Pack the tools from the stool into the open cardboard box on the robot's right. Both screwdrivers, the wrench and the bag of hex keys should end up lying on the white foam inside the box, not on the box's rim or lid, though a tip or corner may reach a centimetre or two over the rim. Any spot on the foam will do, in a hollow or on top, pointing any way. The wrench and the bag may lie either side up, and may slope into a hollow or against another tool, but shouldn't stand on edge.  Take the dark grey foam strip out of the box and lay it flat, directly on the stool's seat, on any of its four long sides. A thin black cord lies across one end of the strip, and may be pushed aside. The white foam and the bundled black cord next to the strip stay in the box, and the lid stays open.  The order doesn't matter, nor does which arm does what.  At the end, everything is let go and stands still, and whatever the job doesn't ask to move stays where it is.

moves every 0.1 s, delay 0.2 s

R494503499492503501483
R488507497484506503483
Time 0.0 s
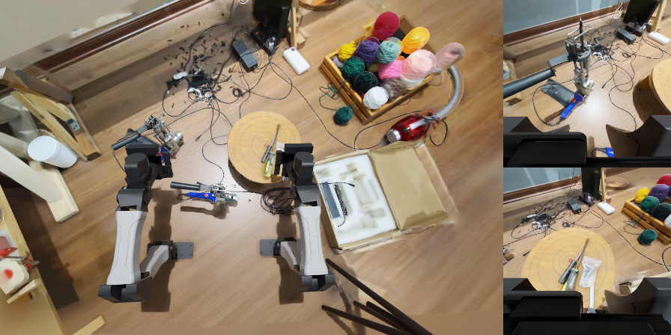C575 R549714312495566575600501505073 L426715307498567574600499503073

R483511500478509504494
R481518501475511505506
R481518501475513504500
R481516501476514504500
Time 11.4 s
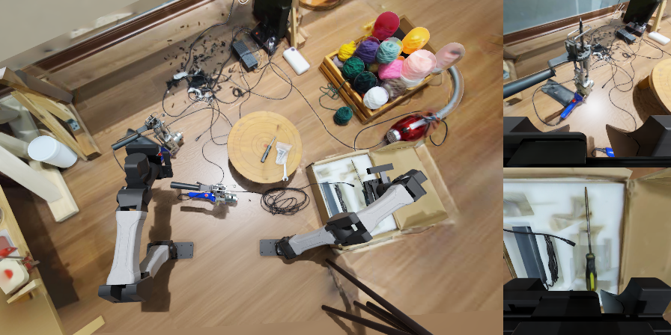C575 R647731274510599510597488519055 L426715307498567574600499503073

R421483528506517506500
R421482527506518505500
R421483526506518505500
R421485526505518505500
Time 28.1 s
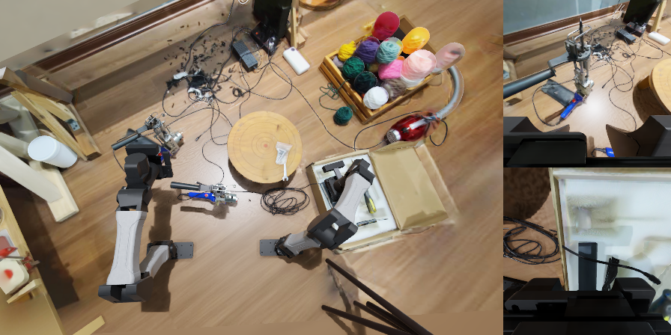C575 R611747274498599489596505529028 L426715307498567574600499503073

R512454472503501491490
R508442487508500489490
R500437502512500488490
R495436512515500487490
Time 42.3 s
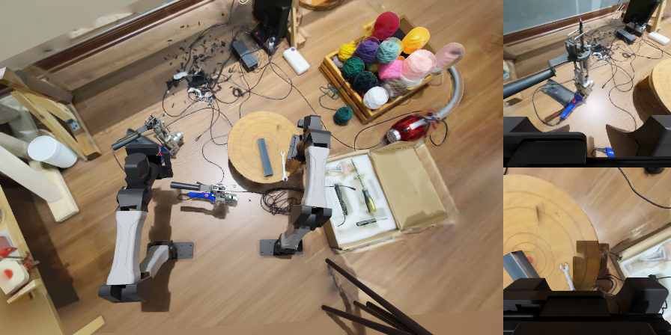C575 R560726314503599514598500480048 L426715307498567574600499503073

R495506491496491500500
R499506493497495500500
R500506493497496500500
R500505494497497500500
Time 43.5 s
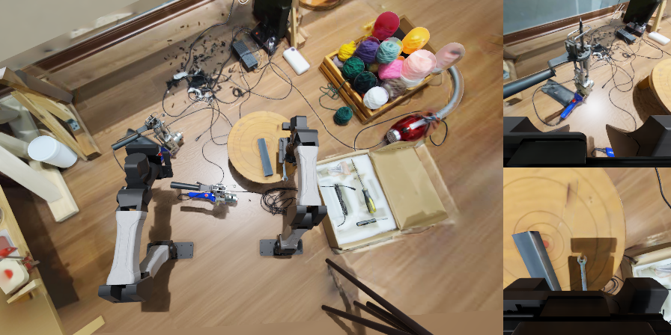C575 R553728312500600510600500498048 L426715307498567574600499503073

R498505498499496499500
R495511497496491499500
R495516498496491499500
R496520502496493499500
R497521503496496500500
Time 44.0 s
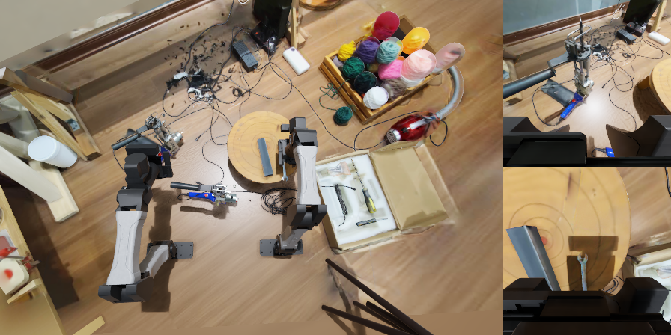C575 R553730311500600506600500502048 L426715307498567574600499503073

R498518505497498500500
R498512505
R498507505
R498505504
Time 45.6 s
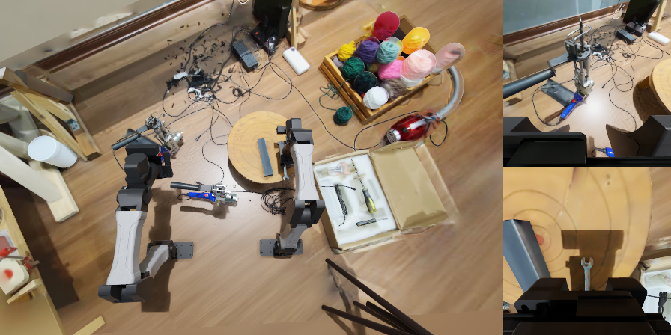C575 R552735310500600502600500506019 L426715307498567574600499503073

R499501503
R499501503
R499501503
R499490504504500500490
R499478505508500500490
R500460505514499500490
R502441506520499500490
R516440499520498499490
R530447490517498498490
R550467478509497497490
R565483470503496496490
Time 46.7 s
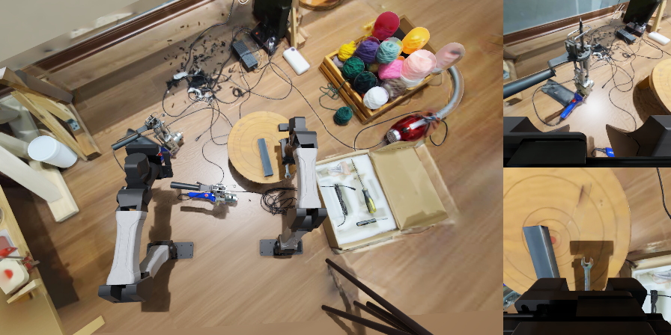C575 R553727312499599512600500508019 L426715307498567574600499503073

R572494463498494495490
R573497461497492495490
R572498461498490496490
R571498461499489497490
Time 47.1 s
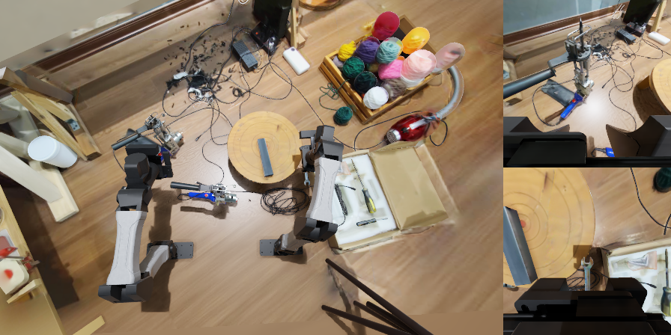C575 R575723302502599514600497507019 L426715307498567574600499503073

R570501462499489497490
R570504463499489498490
R569509465498489499490
R570515467497489500490
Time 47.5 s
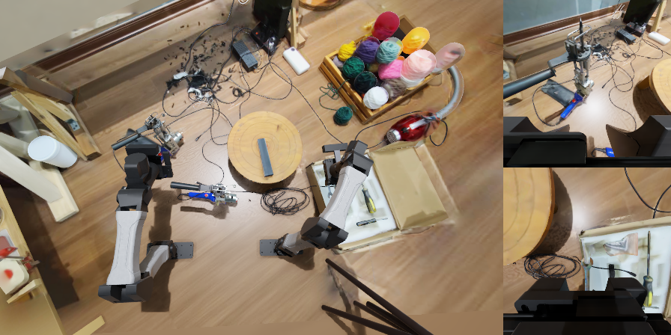C575 R599726289502600509599497512019 L426715307498567574600499503073

R570520470497489501490
R571517473498490500490
R561514480500490498490
R551514484501491497490
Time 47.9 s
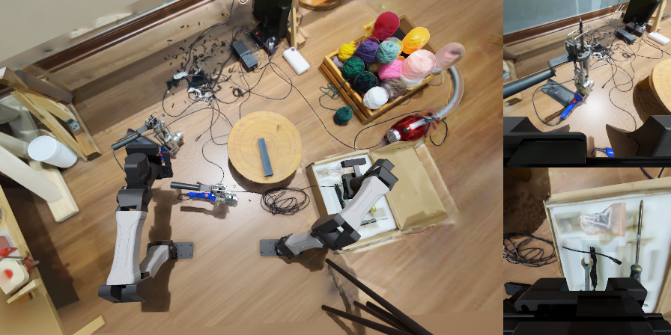C575 R618732277497600503599502516019 L426715307498567574600499503073

R534516491501493497490
R523517496501495497490
R513515498500497497490
R505516496
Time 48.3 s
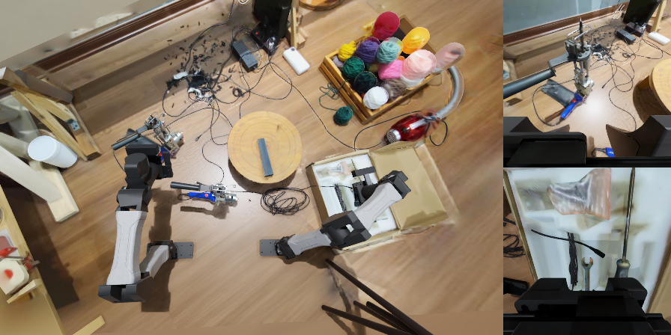C575 R634741271496600502597504523019 L426715307498567574600499503073

R504513495
R503509495
R504504496499501499522
R504501496499501499522
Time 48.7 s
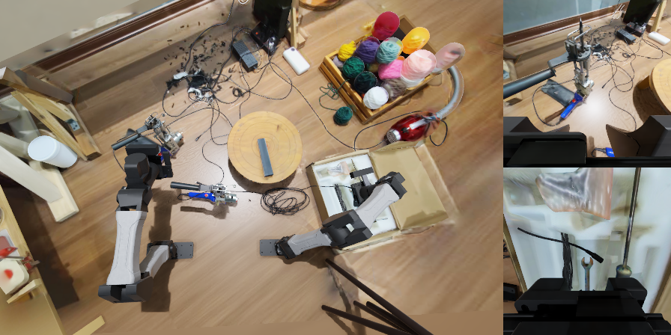C575 R636746272497600503597502526019 L426715307498567574600499503073

R504499496500501499520
R504499496
R504499496
R504498496
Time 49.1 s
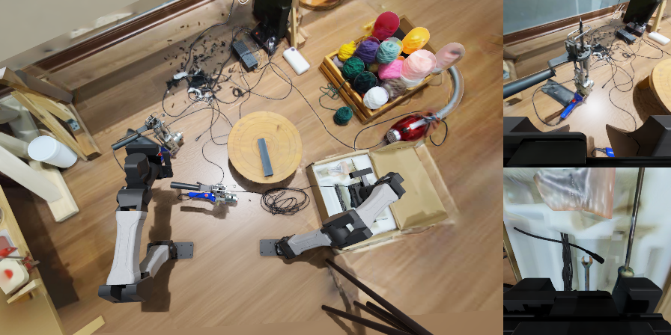C575 R636747271497600503596502526040 L426715307498567574600499503073

R504498497
R503498498
R502498499
R502498500
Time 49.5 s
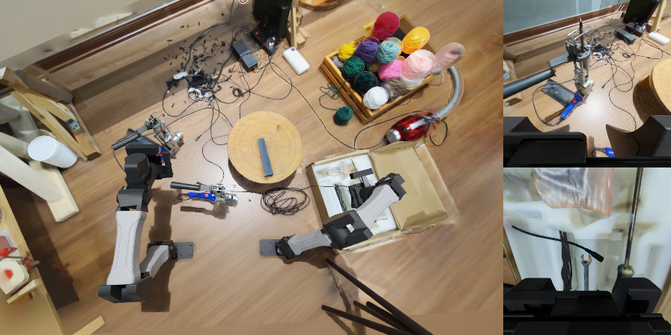C575 R636747271497600503597502526040 L426715307498567574600499503073

R502499501
R502499501
R502499501
R501499500
R501499500
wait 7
R501490501
R502482501
R501468501
R498463499500500499500
R492467496501500498500
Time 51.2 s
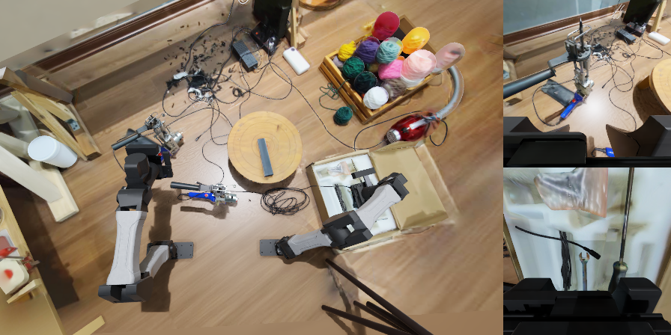C575 R637743271498600504597501525040 L426715307498567574600499503073

R486472493501500497500
R483476491
R482476491501500497500
R485484493
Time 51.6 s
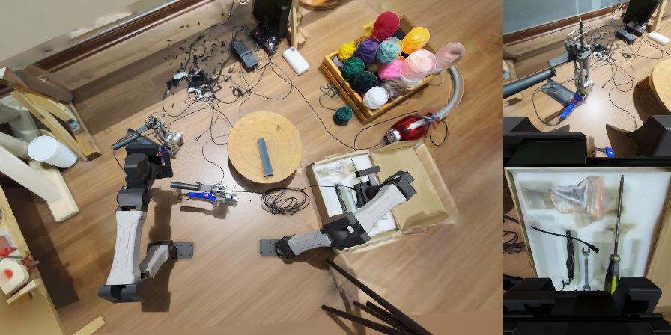C575 R636735270499600504597499525040 L426715307498567574600499503073

R488493494
R489497495
R490497495
R490497496
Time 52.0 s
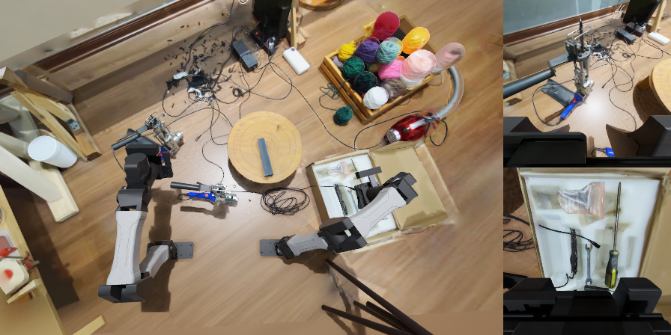C575 R634730269502600506597496525040 L426715307498567574600499503073

R490497496
R493496497
R495496499
R497497500
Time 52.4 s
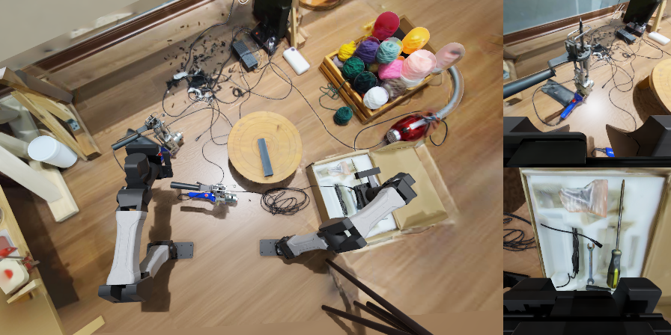C575 R633730268501600505597498525040 L426715307498567574600499503073

R498500500
R498501501
hold
hold
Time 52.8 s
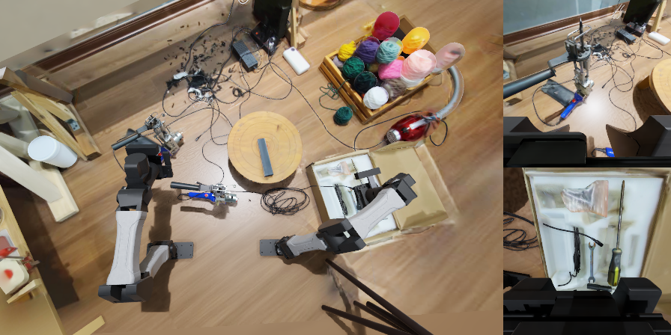C575 R633729267502600505597497525040 L426715307498567574600499503073

hold
hold
hold
hold
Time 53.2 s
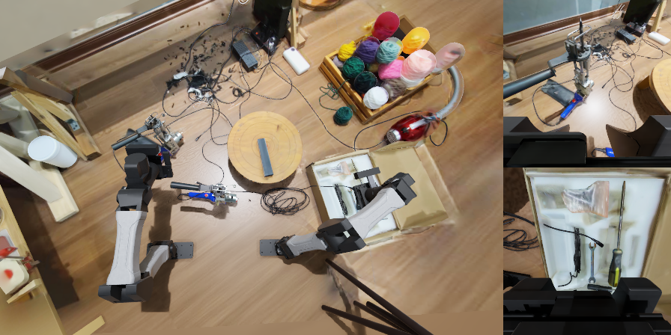C575 R632729268502600505597497525040 L426715307498567574600499503073

hold
hold
hold
hold
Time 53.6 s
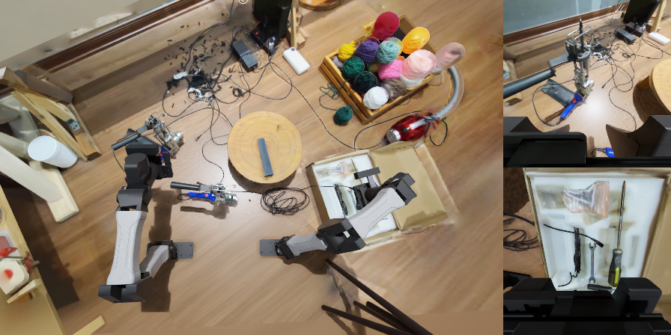C575 R632729268502600505597497525040 L426715307498567574600499503073

hold
hold
hold
hold
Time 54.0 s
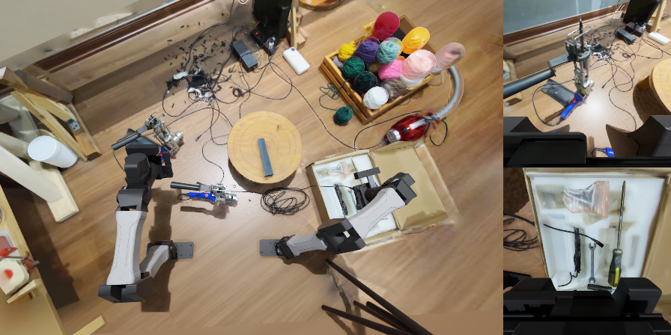C575 R632729268502600505597497525040 L426715307498567574600499503073

hold
hold
hold
hold
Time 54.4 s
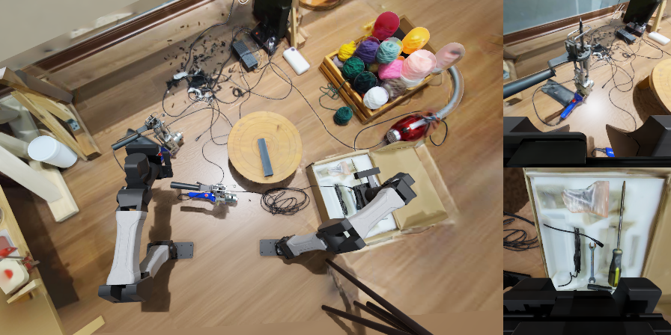C575 R632729268502600505597497525040 L426715307498567574600499503073

done
